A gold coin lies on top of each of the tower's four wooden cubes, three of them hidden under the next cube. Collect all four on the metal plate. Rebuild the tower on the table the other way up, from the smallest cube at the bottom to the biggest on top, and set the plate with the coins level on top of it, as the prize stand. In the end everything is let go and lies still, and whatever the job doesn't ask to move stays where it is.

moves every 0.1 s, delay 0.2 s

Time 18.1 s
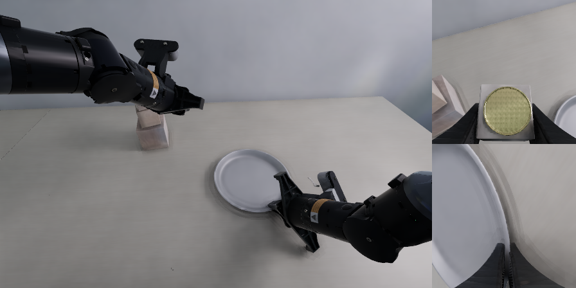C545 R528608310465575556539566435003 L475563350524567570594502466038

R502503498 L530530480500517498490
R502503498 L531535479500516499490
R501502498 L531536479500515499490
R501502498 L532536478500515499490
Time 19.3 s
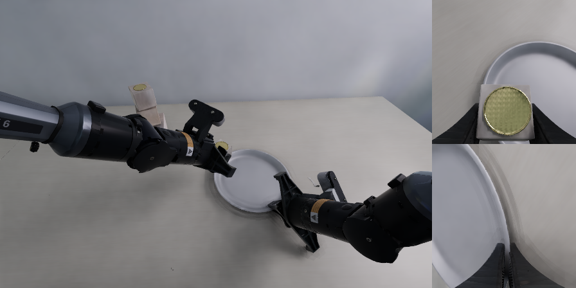C545 R528609310465575556539566435003 L498587333551567554572501430038

R501501499 L519527483500505499490
L514527486495503504490
L512529489491502510490
L509527492487502514490
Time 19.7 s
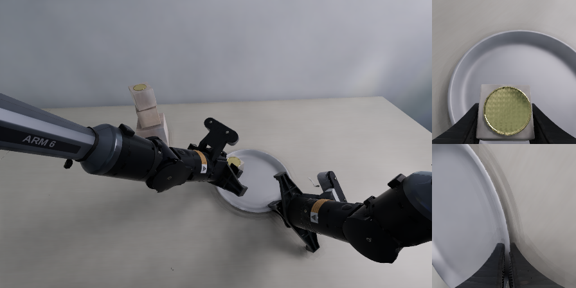C545 R528609310465575556539566435003 L505595328554567550567501426038

L504522494485501517490
L500515495483500518490
L498511495483500518490
L497509494482500519490
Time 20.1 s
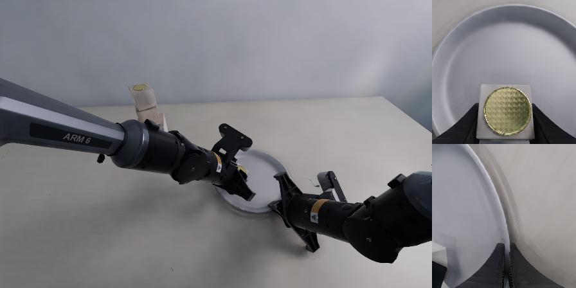C545 R528609310465575556539566435003 L508601326544580540566502425038

L496508494482500519490
L496506494484500518490
L495503494485500516490
L494497498495499505490
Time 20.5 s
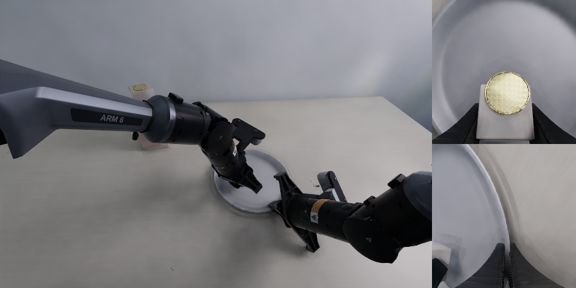C545 R528609310465575556539566435003 L508601326525594523565501424038

L494491501505499494490
L489494516510496490490
L485496530511493490490
L481498541511490491490
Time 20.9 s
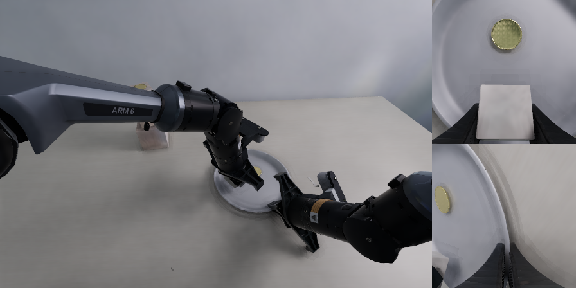C545 R528609310465575556539566435003 L506599325522595520565501424038

L478501543510490492490
L478501543510490493490
L478502543510490493490
L485502531507492495490
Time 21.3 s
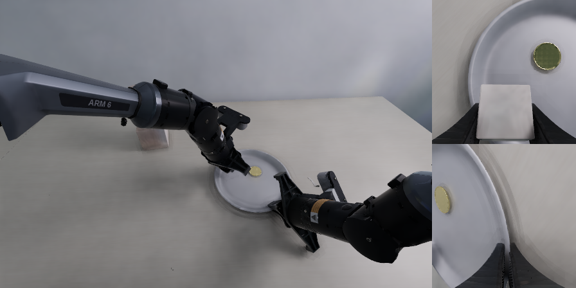C545 R528609310465575556539566435003 L501598337528590533572502431038

L486505531507493495490
L485508534508493494490
L484509540510492493490
L487508530507494495490
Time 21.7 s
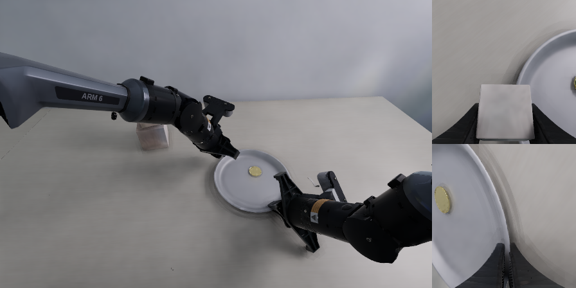C545 R528609310465575556539566435003 L496597348531585543578503438038

L497509529508496494490
L505509529509497493490
L509507531510498491490
L508504529510498492490
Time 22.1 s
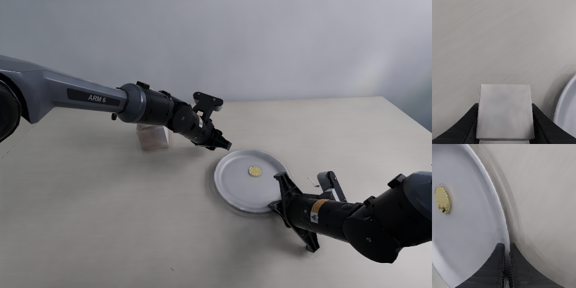C545 R528609310465575556539566435003 L493599359533579552582503444038

L507506524508499493490
L507508518506499494490
L506509513504499495490
L505508511503499496490
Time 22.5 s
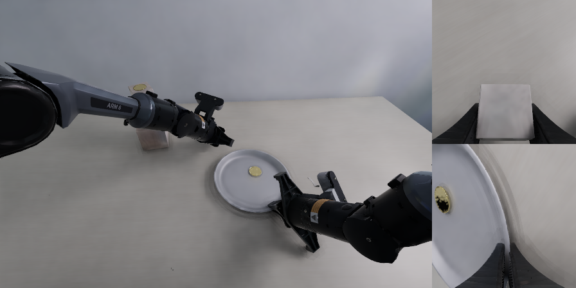C545 R528609310465575556539566435003 L495601366537572559583503444038

L504507510503499496490
L504506510503499496490
L504506510503499496490
L503506509503499496490
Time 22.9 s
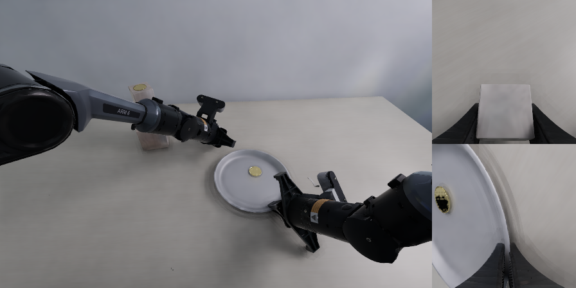C545 R528609310465576556539566435003 L497604369539569561583502445038

L502504507502499497490
L501503505
L500501504
L500501504
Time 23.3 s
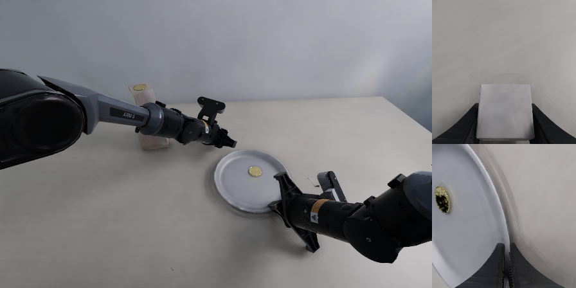C545 R528609310465576556539566435003 L498606370540568562584501445038

L500502504
L500501504
L500501503
hold
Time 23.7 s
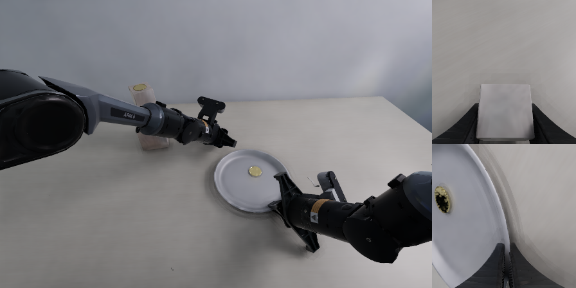C545 R528609310465576556539566435003 L498606371540567562584501446038

hold
hold
hold
L500503500
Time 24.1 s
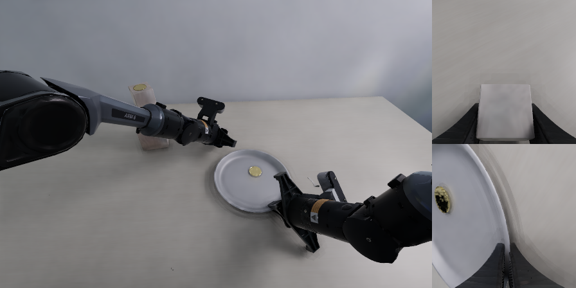C545 R528609310465576556539566435003 L498606371540567563584500446038

L500506499
L500506499
L499505499
L499503499500500500524
L499502499500500500524
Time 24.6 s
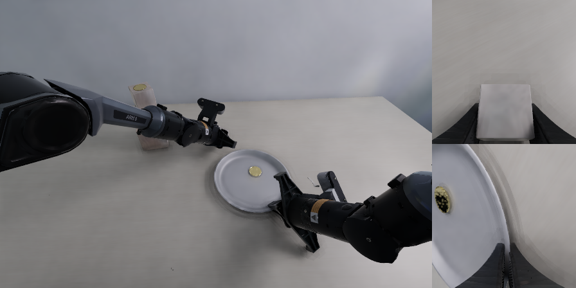C545 R528609310465576556539566435003 L498607371541566563584501445038

L499502499499500500519
L498503498
L498504498
L498504498
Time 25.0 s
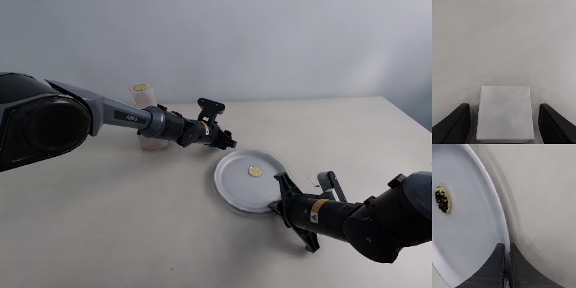C545 R528609310465576556539566435003 L499607372541565564584500445060

L499503498
L499503498
L499503498
L499503498
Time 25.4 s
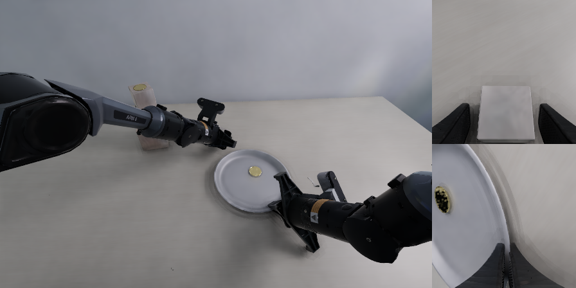C545 R528609310465576556539566435003 L499607372541565563584500445060

L499502498
L499502499
hold
hold
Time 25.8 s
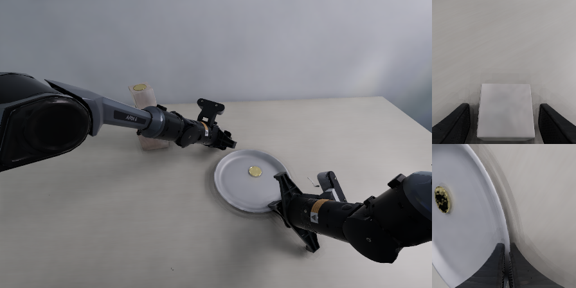C545 R528609310465576556539566435003 L498607372541566563584500445060

hold
L495492492
L490484484
L480469476501500501500
L475454474502500502500
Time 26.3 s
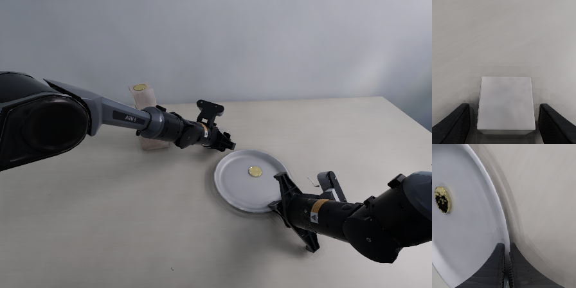C545 R528609310465576556539566435003 L496608368540568561584500445060

L468445479501500505505
L462444484498501508505
L458446486495503509505
L457449485493505508500
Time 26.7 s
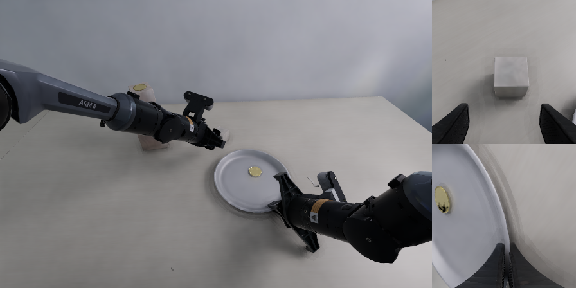C545 R528609310465576556539566435003 L488595362537570562583504445063

L458450483492507505505
L460449483493509503500
L462445485495511501505
L463442486497513498500
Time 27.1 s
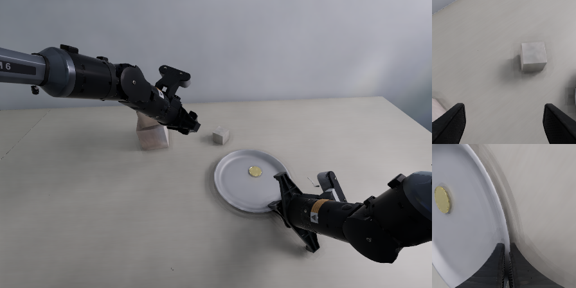C545 R528609310465576556539566435003 L473579357533578553580507441069

L464443485500515496505
L464443484502516495500
L465453492504514495500
L466463500506512495500
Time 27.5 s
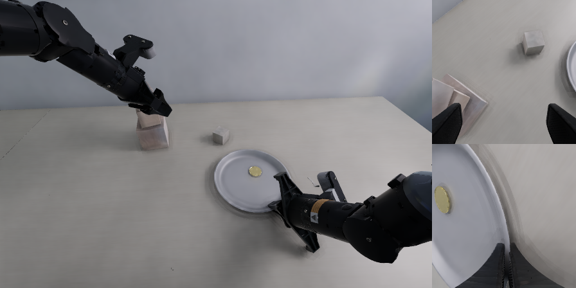C545 R528609310465576556539565435003 L457561352541580544571503429076

L471472505506510495500
L475487513505509494500
L480499519504509493500
L484507521503508493500
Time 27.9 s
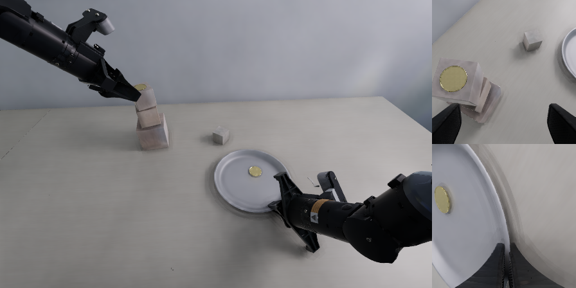C545 R528609310465576556539565435002 L446553353548577543564503423076

L488508519503507494500
L495502512503505496500
L497499510503504496500
L497498510503504496500
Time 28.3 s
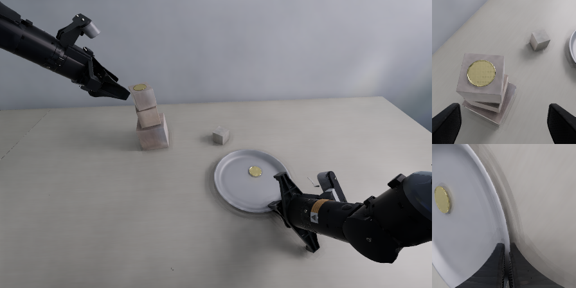C545 R528609310465576555539565435002 L439557359554573541559501419076

L497499511503504495500
L497499510503503495500
L498499508503503496500
L499498508503503496500
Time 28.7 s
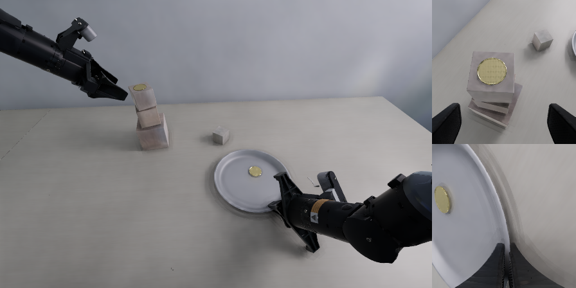C545 R528609310465576555539565435002 L437558362557571540557501418076

L499497508503503496500
L499497508503503496500
L500496506503502497500
L502495504502501497500
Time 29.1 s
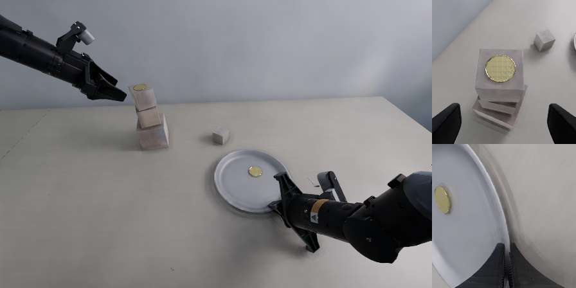C545 R528609310465576555539565435002 L435560364560569540555500417076

L503494503502501498500
L504494502502501498500
L504494502502501498500
L503494502502501498500
L503494502
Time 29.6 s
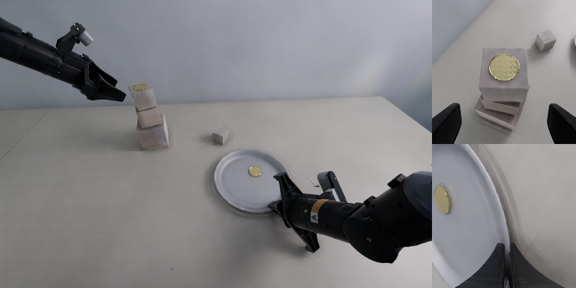C545 R528609310465576555539565435002 L434560364561569540555501416076

L502496501
L501498501
hold
hold
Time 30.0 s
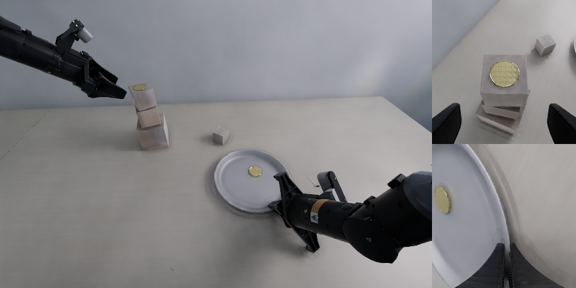C545 R528609310465576555539565435002 L435559365562567541554501416076

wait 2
L506506504
L513512508
L519519514
L525522517
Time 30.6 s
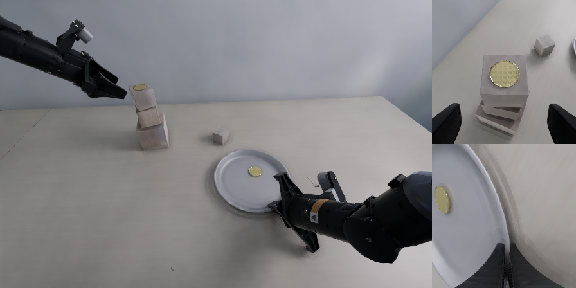C545 R528609310465576555539565435002 L436560365562567540554500416076

L519516515
L516513514
L514510513
L514509512
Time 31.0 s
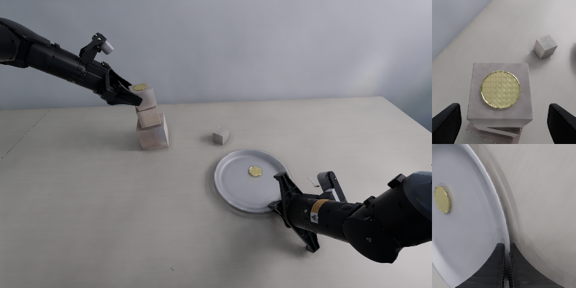C545 R528609310465576555539565435002 L442567369563567539553499415076

L510507509
L507504507
L503501505502500500460
L502499504502500500460
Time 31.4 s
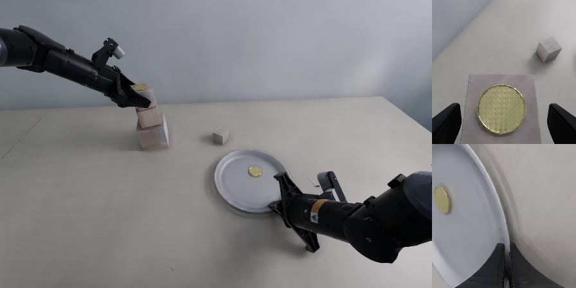C545 R528609310465576555539565435002 L446570371563567539553499415076

L502499503501500500460
L501499503501499501460
L501499503501499501460
L501499502501499501460
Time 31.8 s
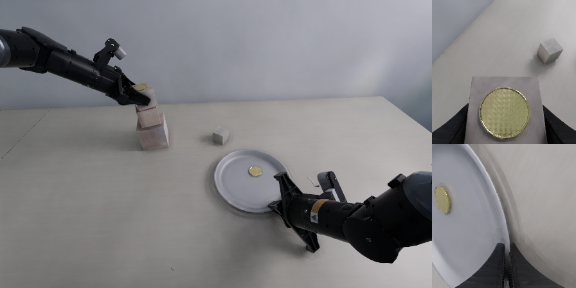C545 R528609310465576555539565435002 L446570372563567539553500415051

L500494501
L499489500
L499485499
L498482498
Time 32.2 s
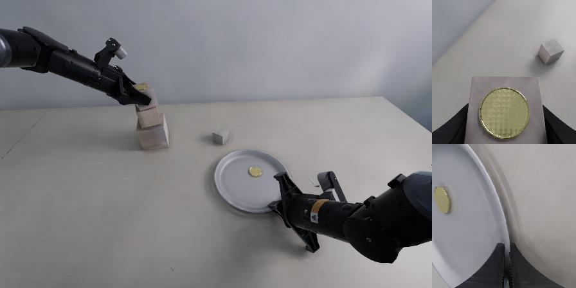C545 R528609310465576555539565435002 L447570372563567540553500415051

L499485497
L499488496
L500492496
L500493496
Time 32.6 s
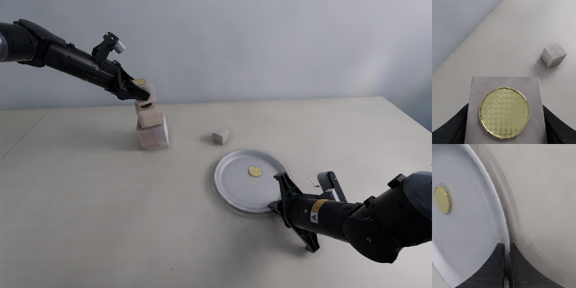C545 R528609310465576555539565435002 L446567373562567541555501416051

L500494496
L499493496
L500494497
L500496498
L499499500
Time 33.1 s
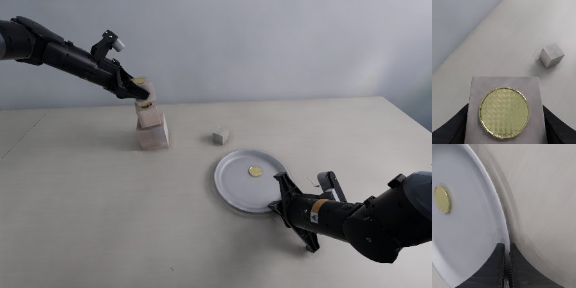C545 R528609310465576555539565435002 L446566373562567541554501416051

hold
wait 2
L504500493500496500490
L509500485500492499490
L517502475500485499490
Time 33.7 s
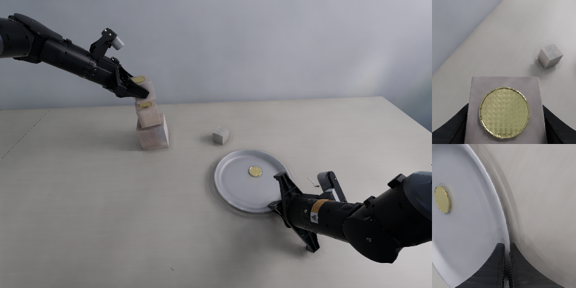C545 R528609310465576555539565435002 L446565372562567540554501416051

L522502471500480499490
L518502479500483498490
L517502479500484498490
L518505475500483498490
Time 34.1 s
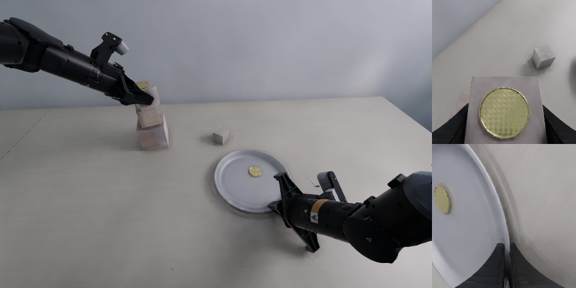C545 R528609310465576555539565435002 L452565363556568548564501423051

L517506474500482499490
L520509471500485499490
L519512471501487500490
L519514469501488500490
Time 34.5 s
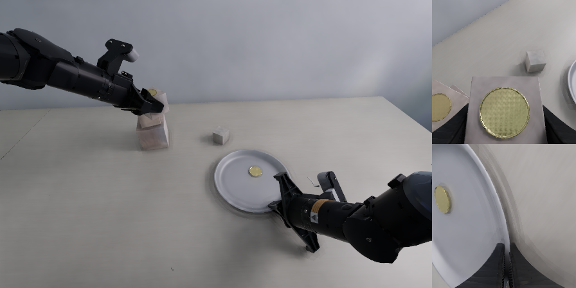C545 R528609310465576555539565435002 L458565354548567556576500435051

L511511480501492500490
R500496500 L511513481501494500490
R500491500 L513516478502496501490
R500487500 L517520472502496501490
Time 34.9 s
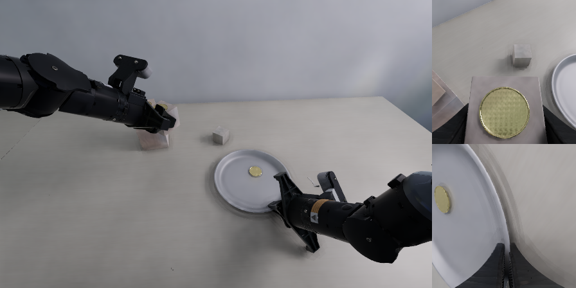C545 R528609310465576555539565435002 L465568344543567560582499443051

R499488502 L512515480502497501490
R497486504503500502499 L512515481502499501490
R496482506504500502499 L514516479502500501490
R495479507504500502499 L518520473503502501490
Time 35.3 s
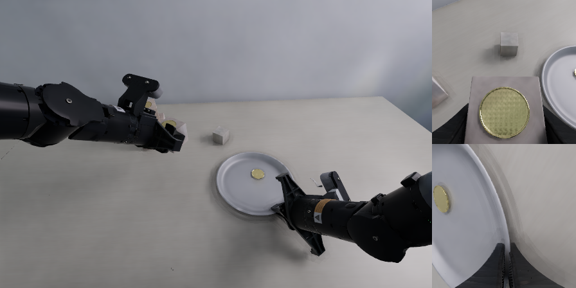C545 R529608308467579552540562432003 L470574335542568561583498445051

R495480509505500502499 L512516480
R493478511507499503499 L512516481502503500490
R491475514508498503499 L514518479503505500490
R491472515508498503499 L519522473502508500490
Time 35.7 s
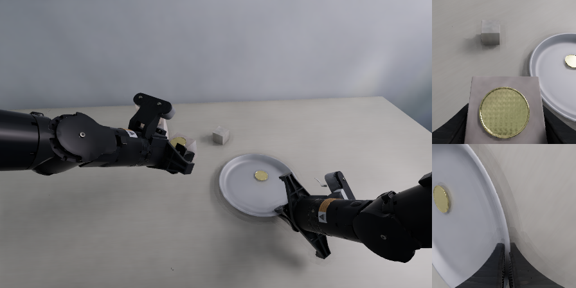C545 R530606306469581550539559429003 L476579327543568560582499443051

R490474515508498503499 L514518479502506500490
R491474515508498503499 L515519479502508500490
R491474515509498503499 L516519479502509500490
R491473515509497503499 L517519477502510500490
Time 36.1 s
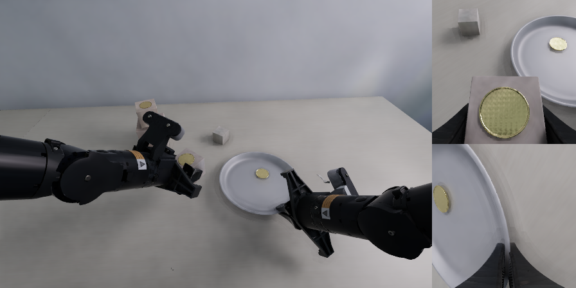C545 R531603306469581550539558429003 L481584319546567557578499437051

R491474515509498503499 L515518479502509500490
R490477516508498503499 L511513485501507500490
R490479516509497503499 L509511488501506499490
R491481515509498504499 L508510489501506499490
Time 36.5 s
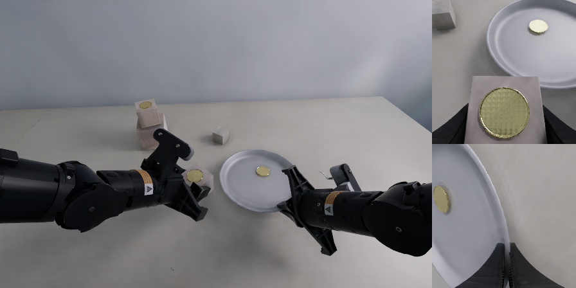C545 R531600306469581550540558429003 L485589313551567553572500431051

R491481515509498504499 L508510489502506500490
R490482515509498504499 L507510490501506500490
R491483515509498503499 L506509491501505500490
R492485514508498503499 L506509491501505500490
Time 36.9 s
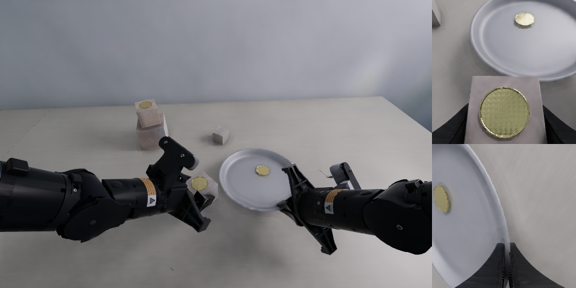C545 R530600306469581550539559429003 L487591310554567551568500427051

R494488510506499502499 L506508490501505500490
R497493505503500502499 L505508491501505500490
R499497502 L503507494501503499490
L502505496
